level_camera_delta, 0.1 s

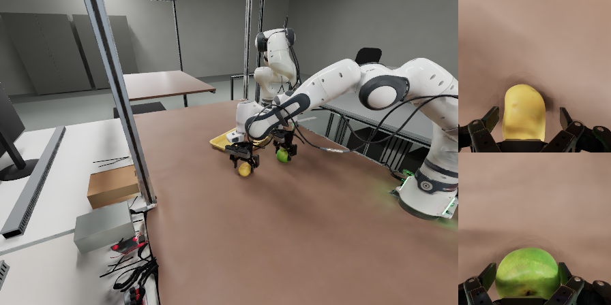R 295 595 969, 0 100 0, -53 0 85, 84. L 70 604 858, -1 100 0, -88 -1 47, 84. Camera 624, 0 50 86, 100 1 0

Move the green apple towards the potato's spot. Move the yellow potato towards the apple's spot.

R500500500500500500500 L504500499500500499500
